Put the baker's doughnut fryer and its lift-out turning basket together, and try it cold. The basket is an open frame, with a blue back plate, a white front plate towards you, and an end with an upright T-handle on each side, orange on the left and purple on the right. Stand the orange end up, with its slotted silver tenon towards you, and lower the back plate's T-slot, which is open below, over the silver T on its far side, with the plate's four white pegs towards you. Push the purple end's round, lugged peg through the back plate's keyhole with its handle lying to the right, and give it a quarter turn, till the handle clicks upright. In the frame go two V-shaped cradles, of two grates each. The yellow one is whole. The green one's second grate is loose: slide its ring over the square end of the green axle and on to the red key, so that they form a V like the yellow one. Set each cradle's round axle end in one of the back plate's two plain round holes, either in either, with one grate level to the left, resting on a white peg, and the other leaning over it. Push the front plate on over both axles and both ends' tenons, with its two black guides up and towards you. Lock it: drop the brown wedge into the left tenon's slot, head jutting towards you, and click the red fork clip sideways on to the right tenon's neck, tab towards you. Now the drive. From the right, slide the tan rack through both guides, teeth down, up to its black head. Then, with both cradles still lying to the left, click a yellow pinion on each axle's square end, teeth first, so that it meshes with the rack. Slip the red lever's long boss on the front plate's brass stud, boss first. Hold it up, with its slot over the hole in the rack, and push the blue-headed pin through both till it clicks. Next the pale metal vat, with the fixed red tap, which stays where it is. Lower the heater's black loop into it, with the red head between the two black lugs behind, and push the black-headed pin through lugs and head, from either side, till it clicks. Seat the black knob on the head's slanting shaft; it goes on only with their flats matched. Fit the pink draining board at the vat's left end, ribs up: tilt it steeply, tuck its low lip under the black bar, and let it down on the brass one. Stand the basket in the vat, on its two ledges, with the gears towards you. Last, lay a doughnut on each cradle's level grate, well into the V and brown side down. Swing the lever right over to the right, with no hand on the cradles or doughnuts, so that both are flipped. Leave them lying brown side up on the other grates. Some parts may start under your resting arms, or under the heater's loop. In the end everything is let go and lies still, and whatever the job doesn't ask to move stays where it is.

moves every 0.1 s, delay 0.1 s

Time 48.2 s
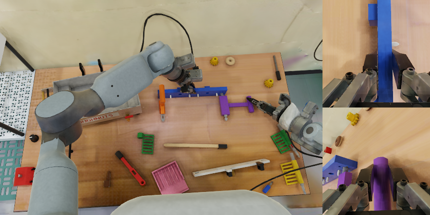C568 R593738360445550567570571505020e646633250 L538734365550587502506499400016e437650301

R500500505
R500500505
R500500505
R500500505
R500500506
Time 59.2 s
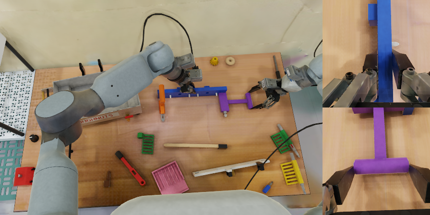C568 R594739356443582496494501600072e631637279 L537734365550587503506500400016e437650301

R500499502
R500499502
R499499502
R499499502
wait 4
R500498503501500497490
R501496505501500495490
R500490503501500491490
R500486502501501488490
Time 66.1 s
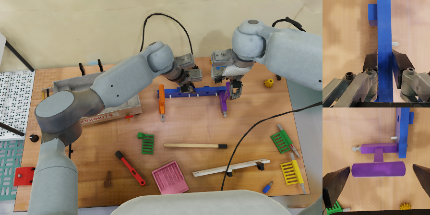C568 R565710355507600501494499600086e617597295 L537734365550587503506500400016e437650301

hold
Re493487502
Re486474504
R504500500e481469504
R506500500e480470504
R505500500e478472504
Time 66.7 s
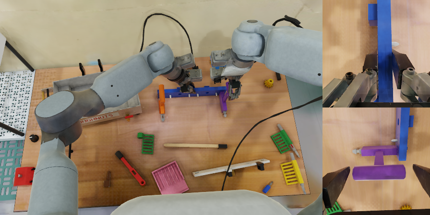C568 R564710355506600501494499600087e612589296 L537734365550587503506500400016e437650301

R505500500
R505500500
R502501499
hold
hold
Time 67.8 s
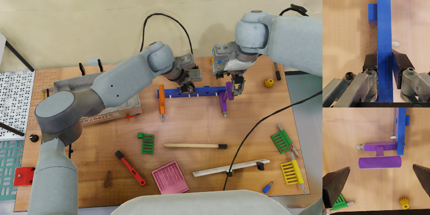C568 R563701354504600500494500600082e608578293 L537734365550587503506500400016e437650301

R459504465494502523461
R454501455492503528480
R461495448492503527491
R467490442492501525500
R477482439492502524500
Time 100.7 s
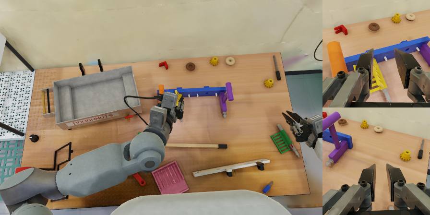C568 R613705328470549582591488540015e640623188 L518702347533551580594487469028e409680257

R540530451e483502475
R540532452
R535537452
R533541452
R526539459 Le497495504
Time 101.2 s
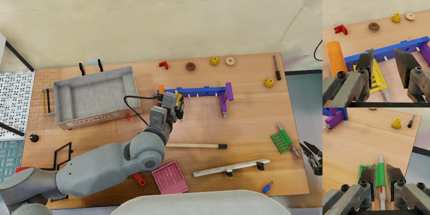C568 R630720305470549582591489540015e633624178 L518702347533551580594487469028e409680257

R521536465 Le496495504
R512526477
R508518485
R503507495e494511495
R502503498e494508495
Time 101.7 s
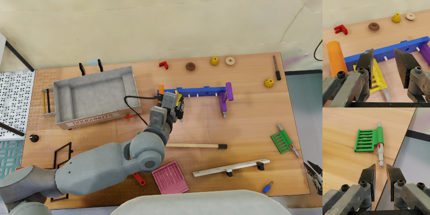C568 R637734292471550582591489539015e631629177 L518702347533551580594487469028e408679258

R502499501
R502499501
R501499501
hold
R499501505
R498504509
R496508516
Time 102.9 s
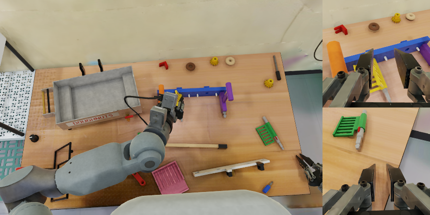C568 R634739301471550582592489539015e631638180 L518702347533551580594487469028e408679258

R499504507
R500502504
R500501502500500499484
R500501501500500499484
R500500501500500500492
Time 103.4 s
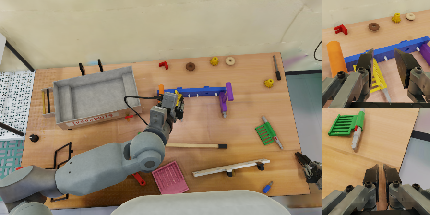C568 R634741303472550582591488539004e632639181 L518702347533551580594487469028e408679258

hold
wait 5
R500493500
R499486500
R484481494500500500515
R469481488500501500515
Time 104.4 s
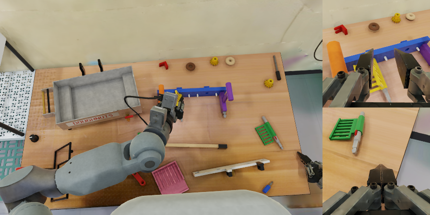C568 R633737303472550582592488539001e632638180 L518702347533551580594487469028e408679258

R469490491500501501512
R476496499
R489499501
R495500499
hold
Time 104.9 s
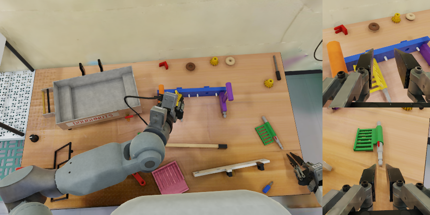C568 R623733300472550582592489538014e629634175 L518702347533551580594487469028e408679258

hold
R499503503
R498506507
R496509514
R495511519
R495510518
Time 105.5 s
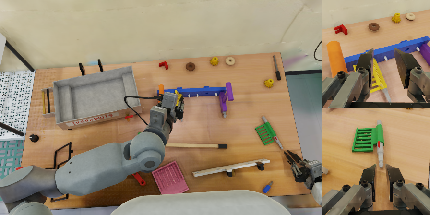C568 R621736304472550582592489538014e630637177 L518702347533551580594487469028e408679258

R496509515
R497508512
R498507510
R499504506
R500503503
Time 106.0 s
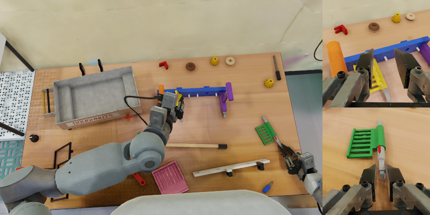C568 R619740311472550582592489538014e631642182 L518702347533551580594487469028e408679258

R501502502500500499486
R501501501500500499486
R501500500500500500493
R500500500500500500493
R500500500500500500493
hold
R501494500 L505503503500503500500
R501487500 L510506507500506501500
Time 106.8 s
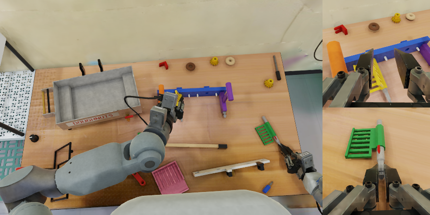C568 R619740311473550582592489538008e631642182 L518702347534551579594487468028e408678259

R496474502502499500493 L519511515500514504510
R492465503503499501493 L528514520499523506510
R473463505505497503493 L525515524499527508507
R456464507506495505493 L522515524500529509500
R441474509504491506493 L520516523500530509500e503454545
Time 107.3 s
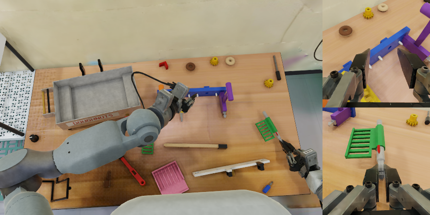C568 R612727312469546583591490539008e631637179 L532708353557555560576493435037e408668271

R436484510502488505493 L519516522499531509500e513452549
R432497510496485497493 L520517522500531510500
R432504511492483489493 L521519523500530510500
R433505517494498494493e516511532 L523522522500527509500
R435508519497515502493e497539517 L523524524500524508500
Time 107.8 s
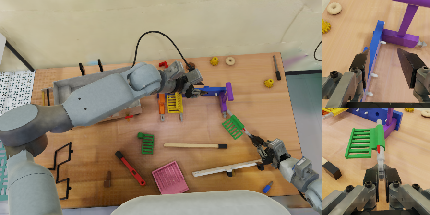C568 R582725317457552574582489556008e635639187 L546716360573566519526499404037e418649293

R436513515498524509493 L516522518499515506500
R443511519500528511493 L508517516500507504500
R453511524500525511493 L501510509500502502500
R460511527501522510493e411578491 L500504503
R476510522502515506493e423553491
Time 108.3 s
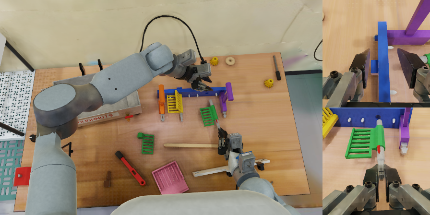C568 R557732326485551585599501517008e617670188 L553723366571570504506499400037e437644303

R486509515501509504493
R498505509500504501493
R499502503e489504498
Re493501496
hold
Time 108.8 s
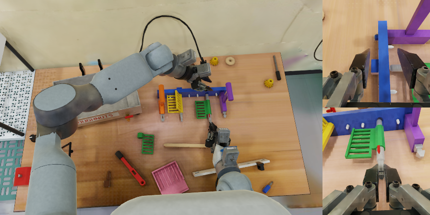C568 R551735332492550586600506505008e597684186 L553723366571571504506499400037e437644303

hold
hold
L505505500
L509510500
L513514499
L514517499
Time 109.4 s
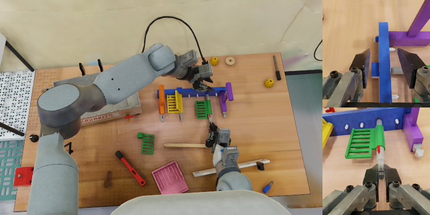C568 R551735332492550586600506505008e596684185 L555725366571571504506499400037e440645303

L513515500
L510513500
L506508501
L503505500
L502503500500500500462
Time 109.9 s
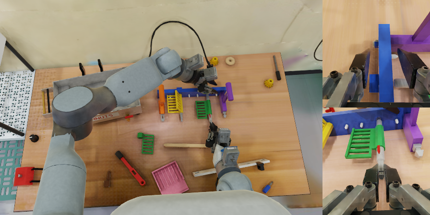C568 R551735331492550586600506505008e596684185 L560730367571571504506499400037e446647303

L501502499500500500462
L501501499500500500474
L501501499500500500484
L501501499500500500484
L501501499500500500484
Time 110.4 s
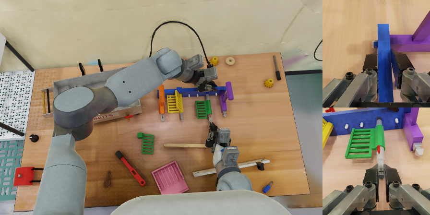C568 R551735331492550586600506505008e596684185 L560731367571571504507499400016e446648303

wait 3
R500499502500499500493
R501499504500498500493
R501499507e483506497
R501499508e476508496
R501500505
R502500505
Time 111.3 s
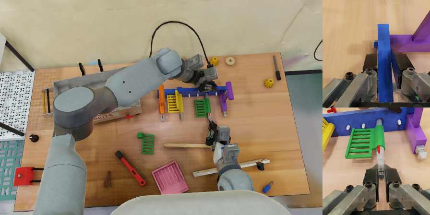C568 R551735333491550586600506507008e591686184 L560731367571571505507500400016e446648303

R501499507
R501498508e488506502 L500501498
R501498508e486506501 L500501497
R502497508 L501501495
R502496509 L501501494
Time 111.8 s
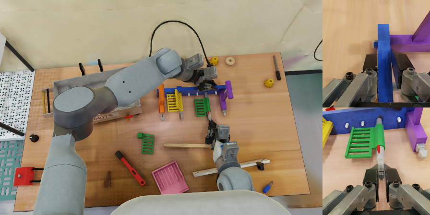C568 R551736335491551585600506507008e587687185 L560731368571571506508501400016e446648303

R502495510 L501501494
R502495511 L502501493
R502494511 L502501492
R503493511 L503501490
R503492512503501499493 L503501489498502500490
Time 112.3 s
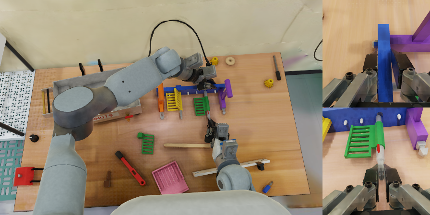C568 R550737336490552585600506508008e587689187 L559731370570571507509502400016e446648303

R503491513503501499493 L503501489498503500490
R503490513503501500493 L504501488498503500490
R504489512503501500493 L505501487497503500490
R504489510503501500493 L506501485497503500490
R504489509503501500493 L506501485497503499490
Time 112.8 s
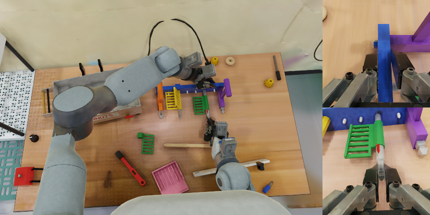C568 R550738338490553585599506508008e586690188 L558730371570571508509502400016e446647303

R504489509503501500493 L506501485497503499490
R504489509503501500493 L506501485497503500490
R505489509503501499493 L506501485497503500490
R505489509503501499493 L506501485497503499490
R504489509503501500493e495503503 L506501485497503499490
R504489509503501500493e495503502 L506501485497503499490
R505489509503501500493 L506501484497503499490
R505489509503501499493 L506501484497503499490
R505489509503501499493 L507501484497503499490
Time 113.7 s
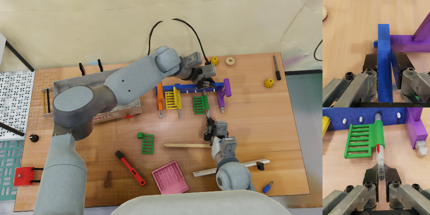C568 R550738338490553584599506508008e585690188 L558730371570571508509502400016e446647303

R505489509503501499493 L507501484497503499490
R504490507503501500493 L506501484497503499490
R504492505503501500493 L506501484497503499490
R503493504 L507501484497503499490
R503493503502501500493 L506501485498503500490
R502494503 L506501486498502500490
R502495503 L506501486498502499490
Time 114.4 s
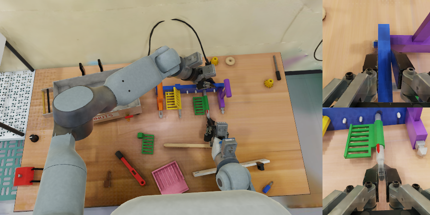C568 R550738337490552585599506508008e585689187 L558730371570571508509502400016e446647303

R502496502501500499493 L505501487497502499490
R501497501 L505501487497502499490
R501497500500500500493 L505501487497502499490
R500498499 L505501488498502500490
R501497501 L505501489
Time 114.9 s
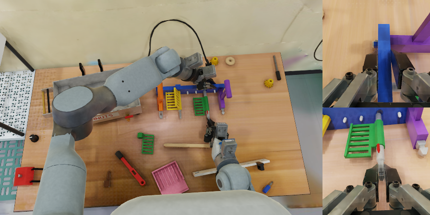C568 R550738336490553584599506508008e585689187 L559730370570571507508502400016e446647303

R501497502 L505501490
R501497502 L504501491
R501497502 L504501491
R501497502 L504501491
R501497502 L504501491
R501497502 L504501491
R501497502 L504501491
R500497502 L504501491
R500497502 L504501491
R500497502 L504501491
R500497502 L504501491
R500497502 L504501491
R500496500499500500493 L504501491
R501494497497501500493 L504501491
R501493496496501500493 L504501491
R500494496496501500493 L503501493
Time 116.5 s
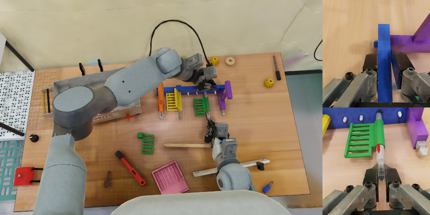C568 R550737335491556583600506507008e585689186 L559730368570571506508501400016e446647303

R499496498 L502501495
R499497500 L501501497
L501501497
L501501497
L501501497
L501501497
L501501497
L501501497
L501501498
L501501498
L501501498
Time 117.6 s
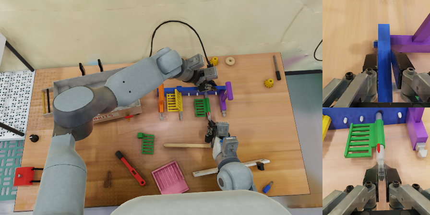C568 R551736334491558581600506506008e585689186 L560731368570571505507500400016e446647303

L501501498
L501501498
R500499499 L501501498
R500499497500501500493 L501501498
R501498496 L501501498
R501499496e507497498 L500501498
R500500499e509499502
R500502501
R500502504
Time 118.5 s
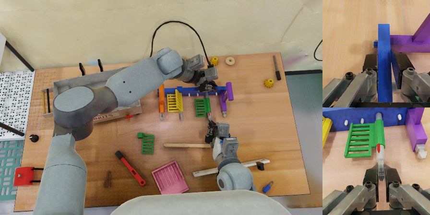C568 R551735334492558581600506505008e586689186 L560731367570571505507500400016e446648303

R500502506
R501501507
R501500508e507503510 L500501497
R501500508e507503510 L500501496
R502499508 L501501495
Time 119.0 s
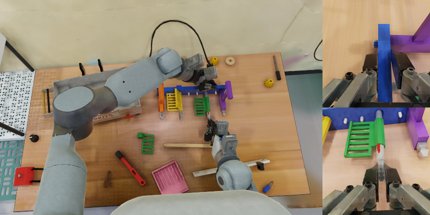C568 R550736335491559580600507506008e587690189 L560731369570571507508501400016e446647303

R502498508 L502501493
R502496509 L502501492
R503495510 L502501492
R503495511 L503501491498502499490
R503494511 L503501490498502499490
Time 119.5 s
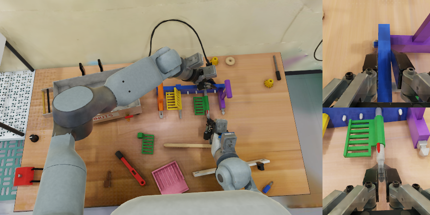C568 R549737337491560580600507506008e587691191 L559730370570571508509502400016e446647303

R503494511 L504501489498502499490
R504493512e505503510 L505501488497503500490
R504493512e506503510 L505501487497503500490
R505492512 L506501486497503499490
R505492511 L506501485497503499490
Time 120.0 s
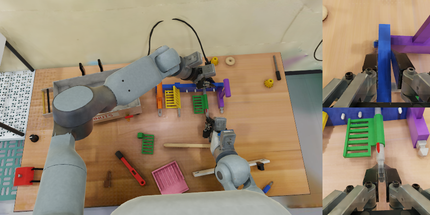C568 R549738339491560579600507506008e588692194 L558730371570571508509502400017e446647303

R505491510503502500493 L506501484497503499490
R505491509503502500493 L507501484497503499490
R505490509503501499493 L507501484497503499490
R506490509503501499493 L507501484497503499490
R506491509503501499493 L507501484497503499490
R506490509503501499493 L507501484497503499490
R506490509503501499493 L507501484497503499490
R505490509503501499493 L507501484497503499490
R505490509503501500493 L507501484497503499490
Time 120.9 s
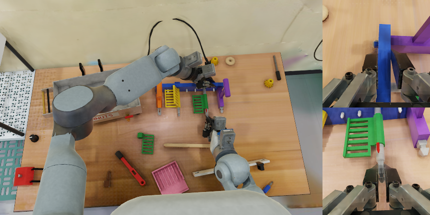C568 R549738339491561579600507506008e588692194 L558730372570571508509503400017e446647303

R506490509503501500493 L507501484497503499490
R506490508503501499493 L507501484497503499490
R506490508503501499493 L507501484497503499490
R506490509503501499493 L507501484497503499490
R506490506502501499493 L507501484497503499490
R506490503500501499493 L507502484497503499490
R506490503 L507502484497503499490
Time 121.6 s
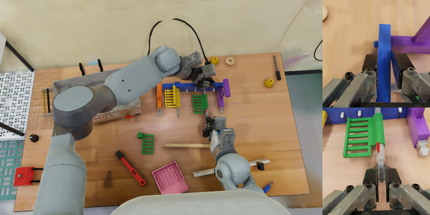C568 R549738339491562578600507506008e588692194 L558730371570571508509502400017e446647303

R505491503500502499493 L506501486498502500490
R505492501499502500493 L506501487498502500490
R505493501e509499504 L505501487498502499490
R505494500499501499493e512498505 L504502489498502499490
R504495501 L504501490
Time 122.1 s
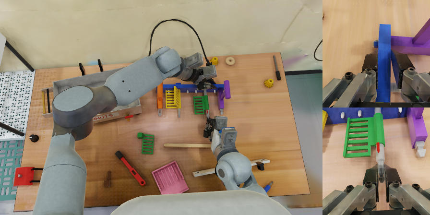C568 R549737337491565576600508505008e588692195 L559730370570571507508502400017e446647303

R504495501500500499493 L503501491
R504496499499500499493 L503502492
R504496498498501499493 L503501492
R503497498498501500493e516497507 L502501493
R503498497498500499493 L502501495
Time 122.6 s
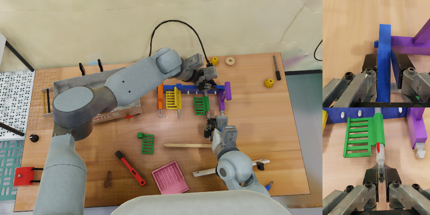C568 R550736336492567573600508504008e591692196 L560730368570571506507501400017e446648303

R503499497 L501501496
R503500496498500499493 L501501497
R502500495497500499493e521495510 L500501497
R502501497
R500501498
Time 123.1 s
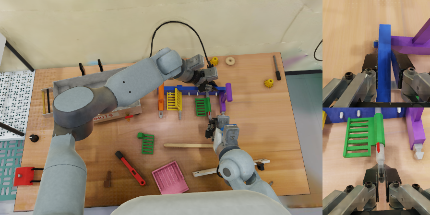C568 R551735334493570571600507503008e599690200 L561730367571571504506500400017e446648303

R500502498 L498501502
R500502498 L498501502
R500502498 L498501502
R500502498 L498501502
R500502498 L498501502
R500502498 L499501502
R499502499 L499501501
hold
L499501501
L499501502
L499501502
hold
R500502499
R500502499501501500493
R499503500502501500493
R499504500502501500493
R499503501
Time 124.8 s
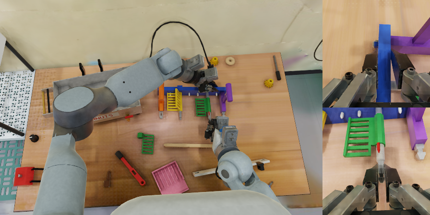C568 R551736334494569573600506503008e600690200 L561730366571570504506499400017e446648303

R500502502501501500493
R500501503
R500501503
R500501502
hold
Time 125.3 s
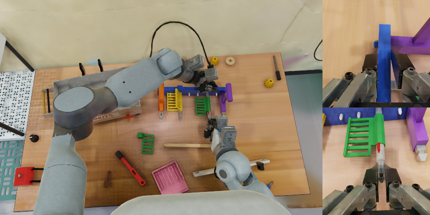C568 R550736335494567574600506502008e599690200 L561730366571570504506499400017e446648303

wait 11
R500500502
R500500504
R500500505
R500500505
R500500504
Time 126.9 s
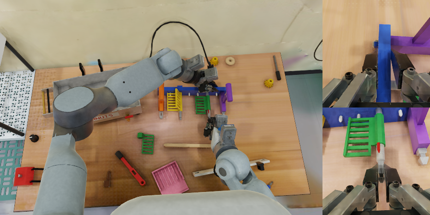C568 R550736337495567574600506502008e598691202 L561730366571570504506499400017e446648303

R500500504e493504501
R500500505e492504502
R500500505
R500500503
R499500503
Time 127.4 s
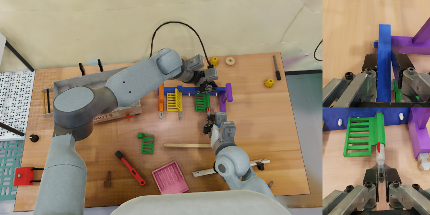C568 R550736339495567574600506502008e596693203 L561730366571570504506499400017e446648303

R499500504
R500499504
R500500502
R499500501
hold
